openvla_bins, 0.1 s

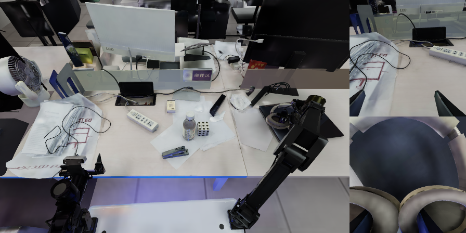R 586 30 856, 23 18 96, 90 34 -28, 51. L -373 174 716, -8 -68 73, 100 -2 9, 88. Camera 794, -2 -62 -79

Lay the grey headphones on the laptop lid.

141 126 133 129 130 130 32 128 128 128 128 128 128 255
